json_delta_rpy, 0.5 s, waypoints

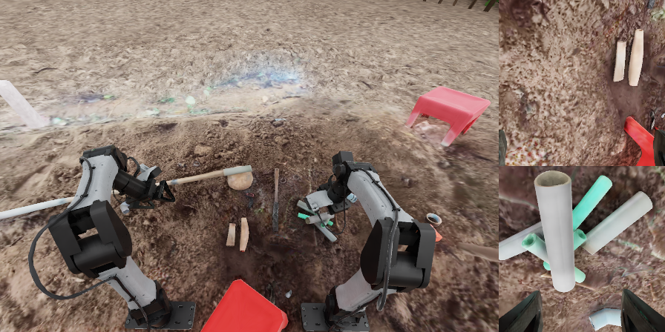R 327 -284 152, 16 2 -99, 93 34 16, 54. L 299 303 202, 7 -50 -86, -3 -87 50, 96. Camera -90 8 835, 66 -1 -75, 1 -100 2

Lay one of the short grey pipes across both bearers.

{"right": {"position": {"x": -1.5, "y": 2.2, "z": -20.8}, "rotation": {"roll": -0.5, "pitch": 2.3, "yaw": 1.0}, "grip": 0.54}, "left": {"position": {"x": 0.1, "y": 0.2, "z": -0.1}, "rotation": {"roll": 0.1, "pitch": -0.2, "yaw": -0.5}, "grip": 0.98}}
